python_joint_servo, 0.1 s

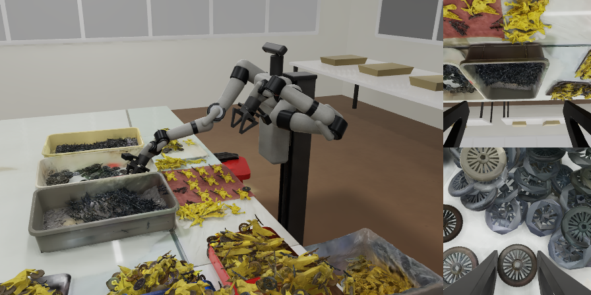R joints -29 -23 29 -48 -54 27 -31, 671 -112 13, 61 21 -76, 41 -91 8, 37. L joints 52 81 115 -139 22 -68 -90, 274 252 337, 56 2 -83, 0 100 2, 89. Camera 854 1709 825, -31 -89 -34, -94 33 0
right.servo_j([-0.503, -0.398, 0.505, -0.834, -0.945, 0.476, -0.544])
right.gripper.move(0.037)
left.servo_j([0.910, 1.408, 2.005, -2.420, 0.375, -1.184, -1.577])
left.gripper.move(0.089)

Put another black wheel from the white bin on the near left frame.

right.servo_j([-0.507, -0.384, 0.500, -0.826, -0.921, 0.472, -0.549])
right.gripper.move(0.031)
